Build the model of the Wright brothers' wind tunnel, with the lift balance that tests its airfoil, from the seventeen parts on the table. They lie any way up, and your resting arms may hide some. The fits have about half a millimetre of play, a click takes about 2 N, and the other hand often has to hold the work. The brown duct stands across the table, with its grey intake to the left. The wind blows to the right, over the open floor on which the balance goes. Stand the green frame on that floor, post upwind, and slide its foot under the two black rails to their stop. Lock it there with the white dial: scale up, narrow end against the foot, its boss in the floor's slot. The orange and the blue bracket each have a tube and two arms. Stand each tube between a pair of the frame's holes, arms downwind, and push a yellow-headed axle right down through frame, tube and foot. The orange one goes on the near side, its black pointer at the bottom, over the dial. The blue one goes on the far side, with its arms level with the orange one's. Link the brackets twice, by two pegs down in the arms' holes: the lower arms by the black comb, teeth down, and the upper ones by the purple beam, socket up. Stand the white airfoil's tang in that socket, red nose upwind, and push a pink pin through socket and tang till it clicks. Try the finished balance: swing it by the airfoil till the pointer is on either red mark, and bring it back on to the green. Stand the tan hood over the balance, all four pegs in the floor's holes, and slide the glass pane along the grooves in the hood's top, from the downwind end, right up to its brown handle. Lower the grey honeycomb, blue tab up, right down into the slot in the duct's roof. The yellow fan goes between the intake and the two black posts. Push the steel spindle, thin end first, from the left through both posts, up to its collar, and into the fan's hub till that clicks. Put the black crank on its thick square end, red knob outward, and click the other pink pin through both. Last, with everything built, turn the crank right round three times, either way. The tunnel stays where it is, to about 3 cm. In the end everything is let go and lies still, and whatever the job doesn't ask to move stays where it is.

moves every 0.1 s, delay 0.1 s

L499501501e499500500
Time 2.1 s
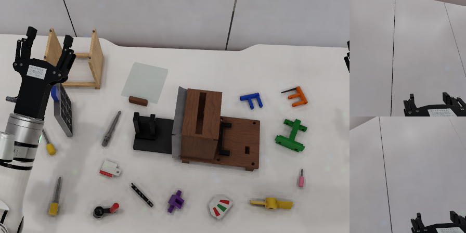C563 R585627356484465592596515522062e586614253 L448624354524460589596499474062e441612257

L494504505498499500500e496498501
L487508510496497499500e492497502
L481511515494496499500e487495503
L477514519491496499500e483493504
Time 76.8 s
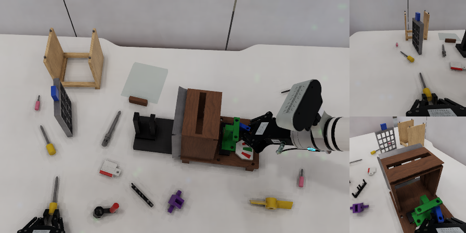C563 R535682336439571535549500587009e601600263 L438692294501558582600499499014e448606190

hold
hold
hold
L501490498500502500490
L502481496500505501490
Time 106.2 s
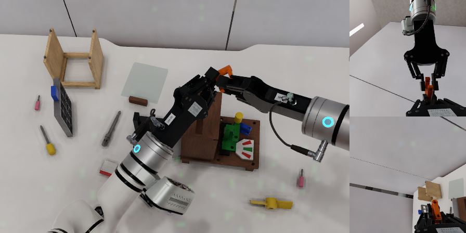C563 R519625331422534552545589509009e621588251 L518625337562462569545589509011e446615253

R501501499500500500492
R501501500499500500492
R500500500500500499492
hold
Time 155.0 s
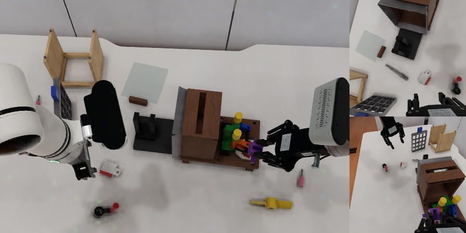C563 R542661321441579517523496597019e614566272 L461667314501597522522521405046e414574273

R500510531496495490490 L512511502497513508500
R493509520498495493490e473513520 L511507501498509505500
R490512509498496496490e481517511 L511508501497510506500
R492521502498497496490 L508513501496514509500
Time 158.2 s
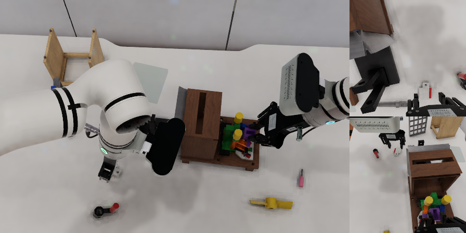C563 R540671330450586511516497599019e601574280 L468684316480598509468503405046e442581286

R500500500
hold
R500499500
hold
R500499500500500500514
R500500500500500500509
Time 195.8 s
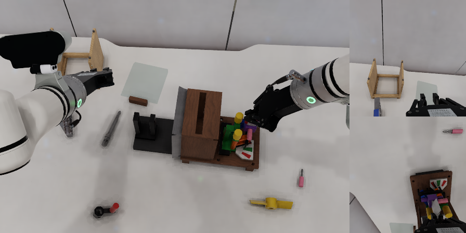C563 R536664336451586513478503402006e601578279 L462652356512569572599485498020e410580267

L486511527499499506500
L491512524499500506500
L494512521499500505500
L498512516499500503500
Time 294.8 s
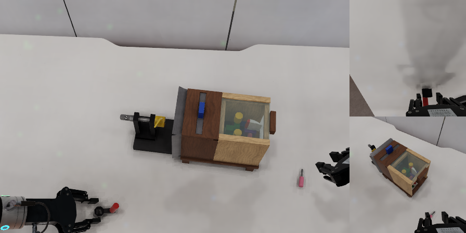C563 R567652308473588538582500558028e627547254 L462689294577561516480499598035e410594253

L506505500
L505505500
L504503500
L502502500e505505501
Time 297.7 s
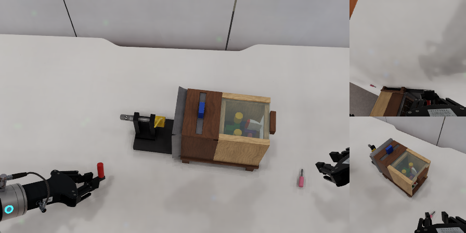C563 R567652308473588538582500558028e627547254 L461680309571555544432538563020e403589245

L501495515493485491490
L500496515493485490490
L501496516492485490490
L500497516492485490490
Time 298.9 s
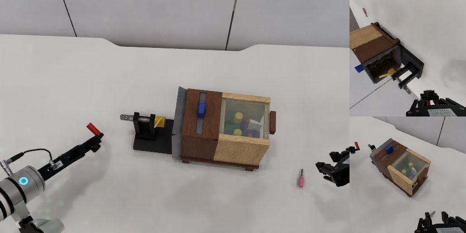C563 R567652308473588538582500558028e627547254 L460677329556541572442581500020e409598241

L503498516495487486490
L506496517496487486490
L506496517496487485490
L507498515496488485490
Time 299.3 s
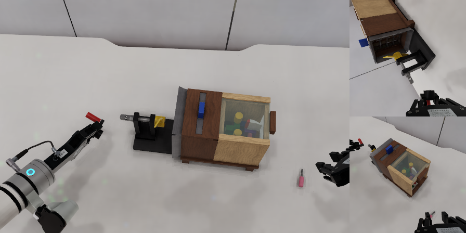C563 R567652308473588538582500558028e627547254 L461676336549535580461591484020e414603241

L507497515497488485490
L510496514498489485490
L510497511498491487490
L509496509498493489490
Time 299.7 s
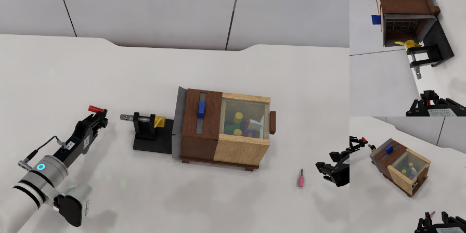C563 R567652308473588538582500558028e627547254 L463676342543529586483596476020e419608241

L507497506499495493490
L507498503500497495490
L507498502500498496490
L506498502500497496490
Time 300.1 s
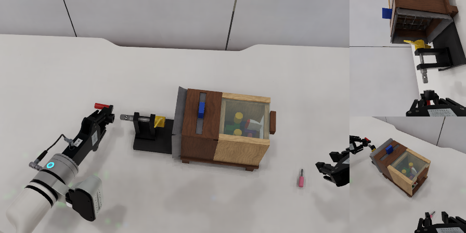C563 R567652308473588538582500558028e627547254 L466676343540527588492596474020e423610240

L507497502500497496490
L505498501500498497490
L501498501
hold
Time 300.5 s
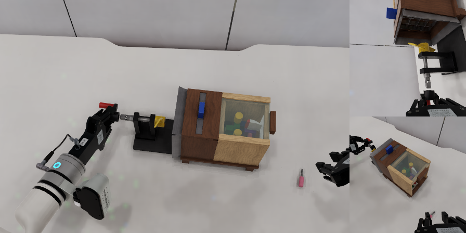C563 R567652308473588538582500558028e627547254 L468675344539525588496596474020e424611240

hold
hold
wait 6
L501500500502499499490
L501500500505498498490
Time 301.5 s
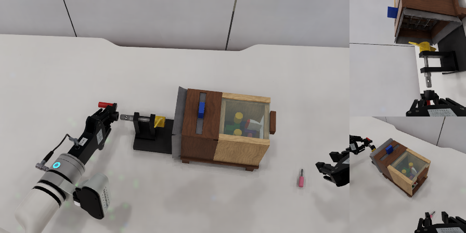C563 R567652308473588538582500558028e627547254 L467675344538524589497597476020e425612240

L503501500503499499490
L506500500
L505499500
L505500499
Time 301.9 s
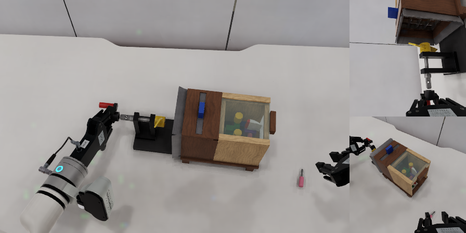C563 R567652308473588538582500558028e627547254 L468675344538521590498598478020e428613240

L504500499
L503501499
L504500499
L505500499
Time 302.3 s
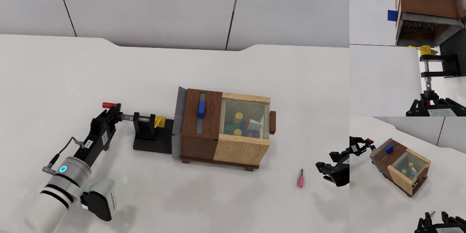C563 R567652308473588538582500558028e627547254 L470675343538521590498598478020e428613240

L505500499
L505500499
L505500499
L504500499
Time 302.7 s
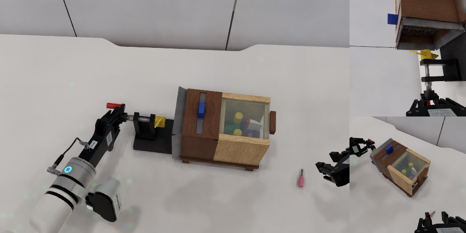C563 R567652308473588538582500558028e627547254 L472675343538521590498598478020e429614239

L504500499
L504500499
L503500500
L501500500
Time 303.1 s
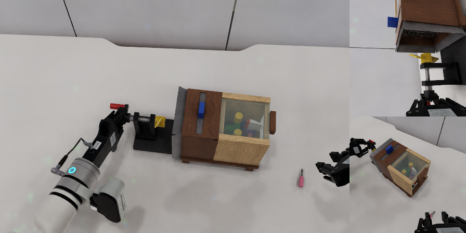C563 R567652308473588538582500558028e627547254 L474675343538521590498598478020e430614239

L500500500
hold
L500500500501500500514
L500500500501500500509
L500500500500501500505
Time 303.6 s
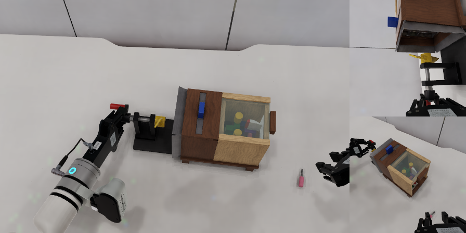C563 R567652308473588538582500558028e627547254 L474675343537521590498598479028e430614239

hold
hold
hold
R499503490496506500500 L494498489
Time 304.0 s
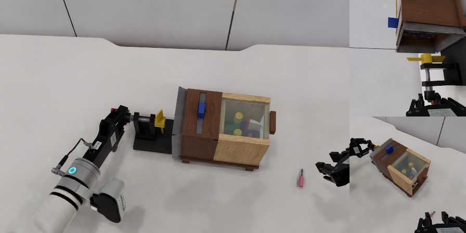C563 R567652308473588538582500558028e627547254 L474675343538521590498598478028e429614238

R498506480493511500500 L489496478500500499500
R497511476492512500500 L481498479492498495500
R498514476491514500500 L477498487485497492500
R498519480492514500500 L473497490483496492500
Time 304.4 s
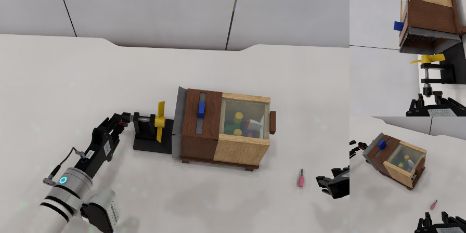C563 R567656300480592532592506539028e627552255 L470672336539526588506595469028e422610232

R497523485492513500500 L472498490483496492500
R498526493492514499500 L474497489483496492500
R499527501493515499500 L475496489483496492500
R497525508493514499500 L476495489483495492500
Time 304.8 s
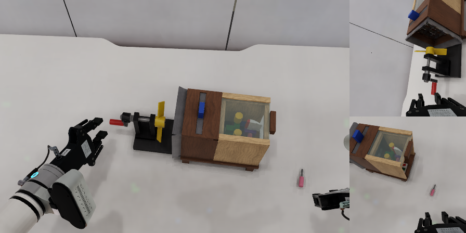C563 R568666297488596526598508517028e624562260 L461670332539541582523582448028e410600229

R498524512493515499500 L476495488483494493500
R498522516494515498500 L477494488484493494500
R499520517494515498500 L479494488484494494500
R497511511497509499500 L487498491490496496500
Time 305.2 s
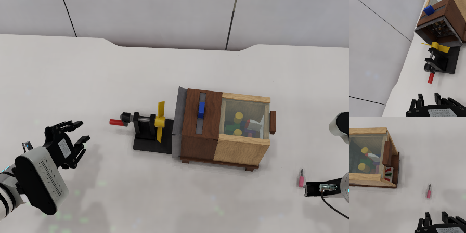C563 R569676302496598518600505494028e617570267 L454667327538555574538564433028e402591227

R497508511497507499500 L488495495492497498500
R499510513497509499500 L491495491490495496500
R499509514498509499500 L489495494491496497500
R499507508498506499500 L493500491492497497500e494487503
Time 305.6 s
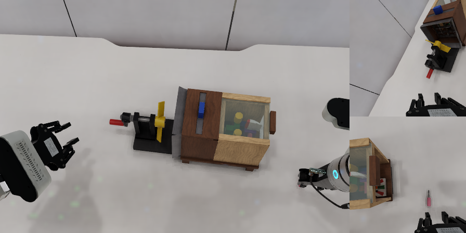C563 R568680307500599515598503482028e612574272 L450665325537562569545554429028e399585227

R499506506498504499500 L492496496494497499500
R498506505 L494496495495497498500
R498506504499502500500 L495500492494497498500e496490501
R499506503 L494497495494497498500
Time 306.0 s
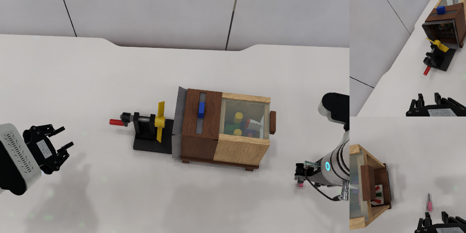C563 R568682309502599513597501477028e609576273 L447664323536566566550546427028e397581228

R499506503500502500500 L495495497496498499500
R499506503500503499500 L494497496495498499500e497493500
R500504502 L496499496496498499500
R500502501 L498500497
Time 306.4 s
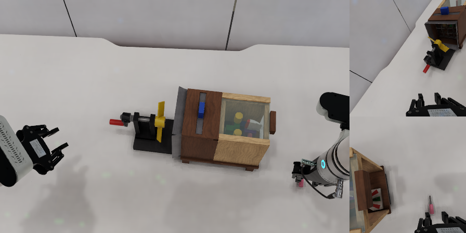C563 R568684310503599513597501474028e608578274 L446662322535569563553541426028e396578228

L500501498
L501501498
hold
hold
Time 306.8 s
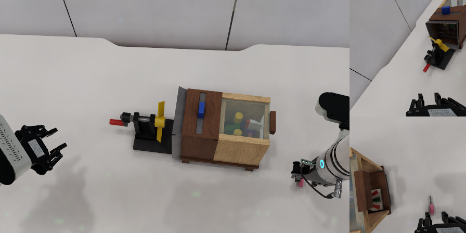C563 R568684310503599512597501474028e607578274 L446662322535569563553541426028e396578228

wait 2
R500505501
R501511502
R500514501
R500513500
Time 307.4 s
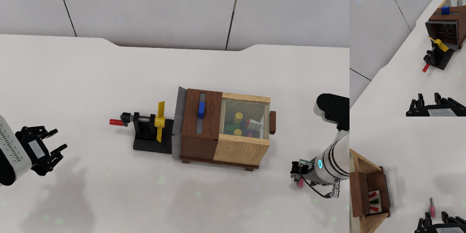C563 R569688311503599513597500474028e606580274 L446662322535569563553540426028e396578227

R499509499
R500508499
R500508500
R500508500
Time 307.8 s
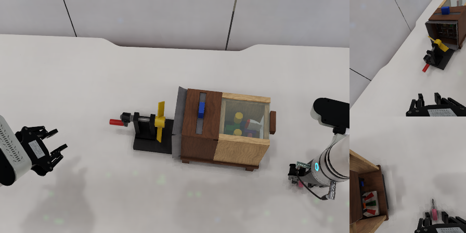C563 R569691311503599513597500474028e605582274 L446662321535569563553540426028e396578227

R500507500
R500505499
R500503499
R500502499500500501489
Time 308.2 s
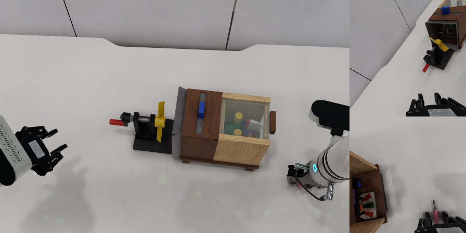C563 R568693312503599513597500474028e605583274 L446662322535569563553540426028e396578227

R501501499500500501489
R501500499500501500476
R501499500500500500481
R500499500500500500493
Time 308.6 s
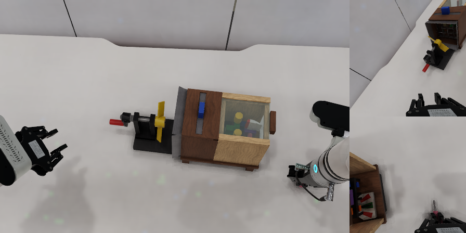C563 R569693311503599513597501475008e605583274 L446662322535569563553540426028e396578227

R499499500500501500493
R499499500500500500493
hold
hold
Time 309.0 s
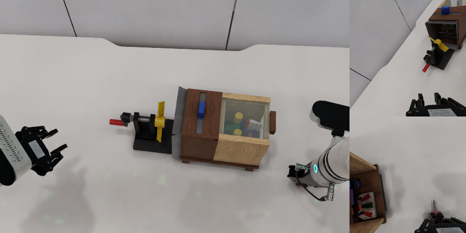C563 R569693311503599513597501474008e605583274 L446662322535569563553540426028e396578228

hold
R497490498 L501496495494496498500
R494480496 L502491490487492496500
R484480492 L503491489486493497500
R476485487 L501492490488494498500
R472489486 L502491493491495498500
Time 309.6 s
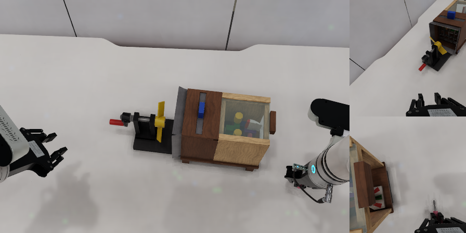C563 R563686307503599513596501473008e604581275 L447658318533578554565522427028e395576229

R469491490 L502492493491494498500
R466491492 L501491493490493499500
R464491493 L502491493490494499500
R463493495501498505493 L502491493490494499500
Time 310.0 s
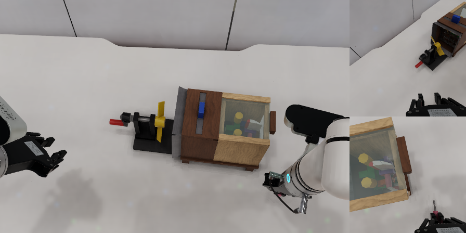C563 R550682303503599513596500473008e598582279 L448655314531584545573509433028e395573233

R462494497503498508493 L502491493490492499500
R468495497503499508493 L502491494491493499500
R467496497503499510493 L501494498496498500500
R465496500504499513493 L499498501
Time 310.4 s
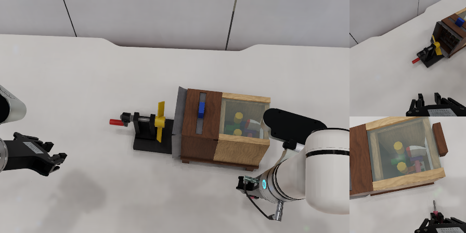C563 R536680302490598517596514476008e595584279 L449652311529588537579499439028e394570237

R469496499504499511493
R470497500504500511493
R465497502504499513493
R470497502503499512493
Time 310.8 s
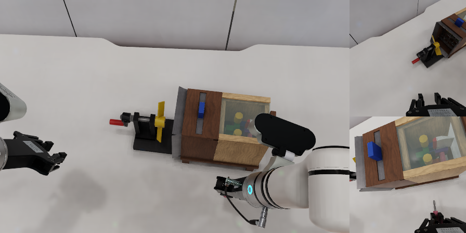C563 R522678302473594522592532479008e597588276 L449653312529588537579500439028e394569238

R470497504503499512493
R467497506504499513493
R471498505503500511493
R471499506503500511493
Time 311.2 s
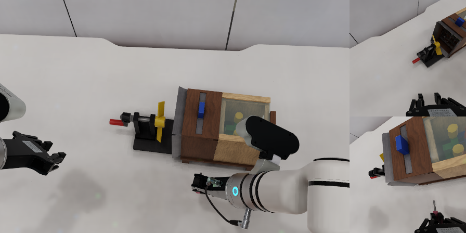C563 R509677303457586526586548482008e597594272 L448653312529588537579500439028e394569238

R467498509504499512493
R471499507503500511493
R472498509503500510493
R469498512503499510493
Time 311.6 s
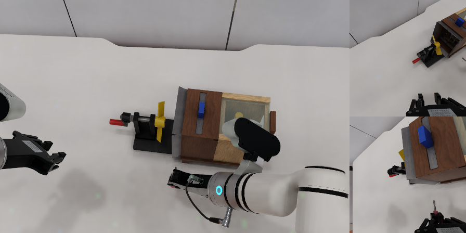C563 R497676307443577529577562486008e594599269 L448653312529588537579500439028e394569238

R470498513503499510493
R471498515501500505493
R471499517
R467496518
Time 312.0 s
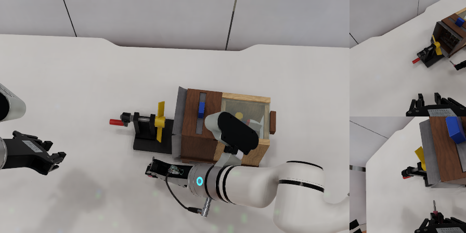C563 R485675313437572530572568487008e586600271 L448653312529588538579500439028e394569238

R473497519
R479497519
R485499518
R487500514
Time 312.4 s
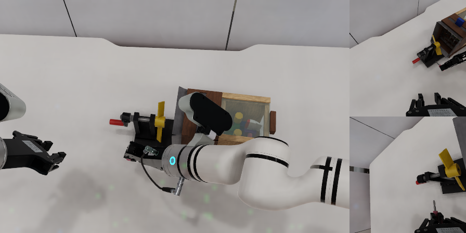C563 R476675321437571530572569487008e576597277 L448653312529588538579500439028e394569238

R491499509
R495499508
R498501508
R498500509
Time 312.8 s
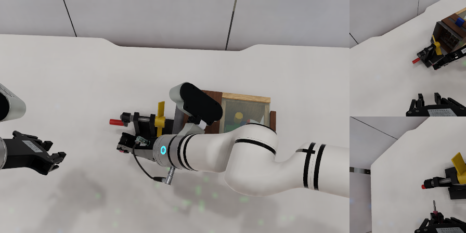C563 R473674325437571530572569488008e571593280 L448653312529588538579500439028e394569238

R498500507e492489507
R499500507e493490506
R499499509
R500500509
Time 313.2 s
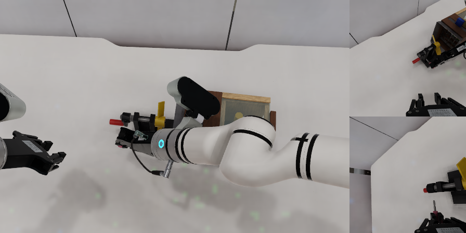C563 R473674327437571530572569488008e568590281 L448653312529588538579500439028e394569238

R500501504
R500500501
hold
hold
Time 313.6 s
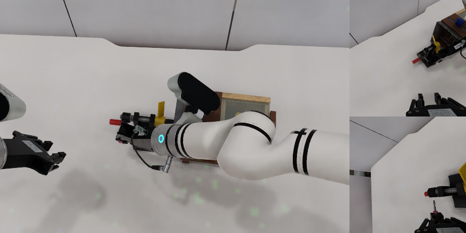C563 R472674329437571530572569487008e567590282 L448653312529588538579500439028e394569238

hold
R501501500
R502500501501500500493
R501500503
R501501504
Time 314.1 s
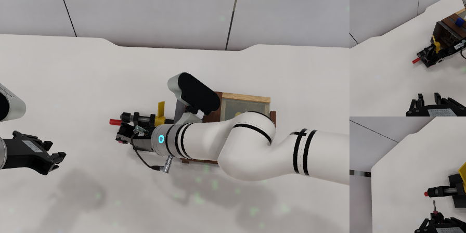C563 R473674329437571531572569488008e567590282 L448653312529588538579500439028e394569238

R501501505
R500500505
R500499505
R501500505
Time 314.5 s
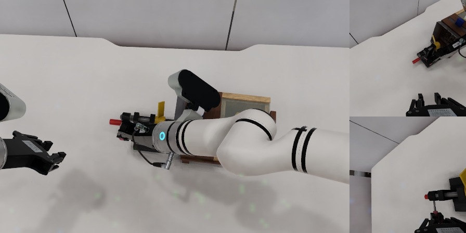C563 R473674331437571531572569489008e566590281 L448653312529588538579500439028e394569238

R501501503
hold
hold
hold
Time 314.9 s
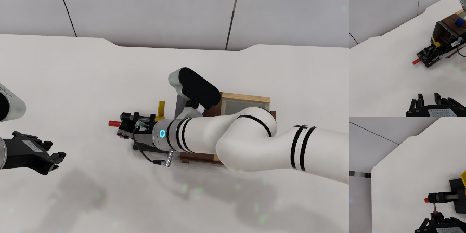C563 R473674331437571531572569489008e566590281 L448653312529588538579500439028e394569238

hold
R501500502
R502500505
R502500506
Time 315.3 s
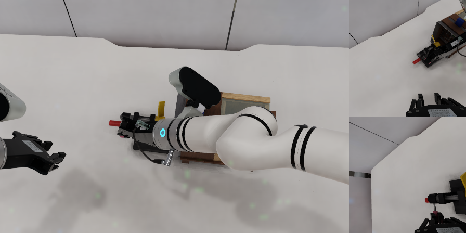C563 R473674332437571531572569489008e566591281 L448653312529588538579500439028e394569238

R502500505
R502500506
R502501507
R502500507
